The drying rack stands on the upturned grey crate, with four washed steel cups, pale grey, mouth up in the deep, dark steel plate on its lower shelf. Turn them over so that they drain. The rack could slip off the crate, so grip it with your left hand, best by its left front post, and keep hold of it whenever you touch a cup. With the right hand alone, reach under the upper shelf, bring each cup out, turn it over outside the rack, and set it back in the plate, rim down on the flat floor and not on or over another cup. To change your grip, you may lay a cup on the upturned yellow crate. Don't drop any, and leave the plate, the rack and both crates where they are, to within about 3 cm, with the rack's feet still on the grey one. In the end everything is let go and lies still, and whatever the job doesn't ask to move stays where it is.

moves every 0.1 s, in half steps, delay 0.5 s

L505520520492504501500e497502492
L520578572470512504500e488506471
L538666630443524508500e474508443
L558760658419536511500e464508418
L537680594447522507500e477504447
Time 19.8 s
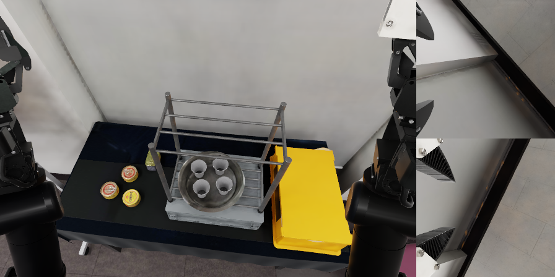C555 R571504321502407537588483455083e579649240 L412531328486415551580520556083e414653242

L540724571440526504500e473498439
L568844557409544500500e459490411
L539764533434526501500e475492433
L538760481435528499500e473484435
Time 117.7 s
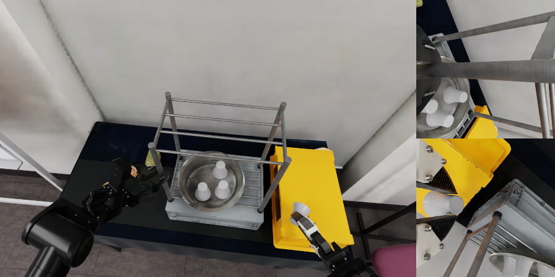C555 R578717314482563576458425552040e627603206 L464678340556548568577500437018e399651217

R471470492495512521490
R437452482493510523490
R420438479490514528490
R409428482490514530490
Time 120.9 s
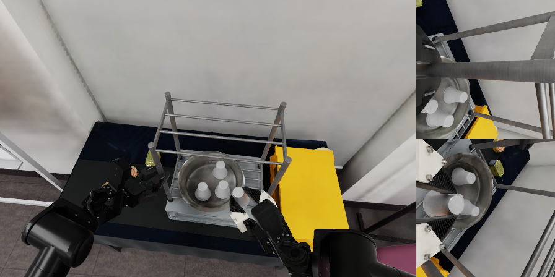C555 R523685324471561574584480550040e620613227 L464678340556548568577500437018e399651217

R483502527501508506490
R480502527501506508490
R481504523501504506490
R483504525501506506490
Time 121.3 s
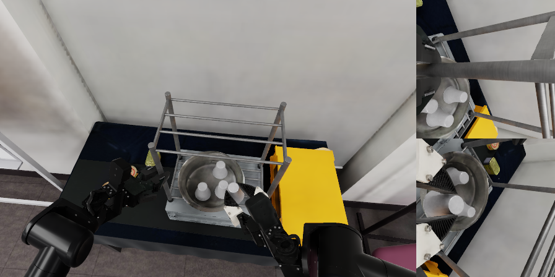C555 R519685328471560574586483548040e617616231 L464678340556548568577500437018e399651217

R481504525501506506490
R479504525499506506490
R481504523499506506490
R481502525501506506490
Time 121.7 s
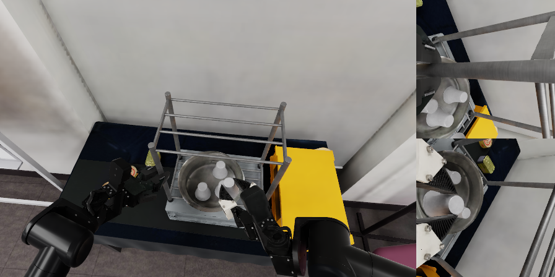C555 R516686332471559575589487544040e614620235 L464678340556548568577500437018e399651217

R481506525503506506490
R481506525503506506490
R483508521501506506490
R481508521501506506490
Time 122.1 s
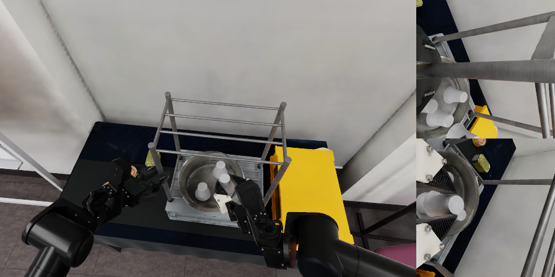C555 R512686337472558576591491541040e610623238 L464678340556548568577500437018e399651217

R481508523501506506490
R479508523503506506490
R483506523503506506490
R480510519503504506490
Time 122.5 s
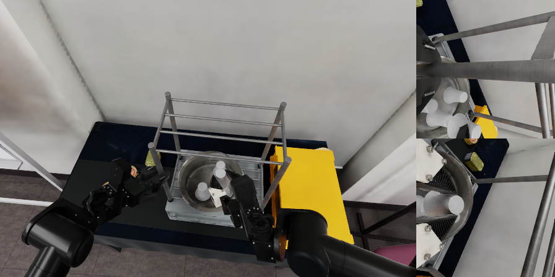C555 R509687342472556578593494537040e606626240 L464678340556548568577500437018e399651217

R481512521503504504490
R478514519503506504490
R478512519503506504490
R480514515503504506490
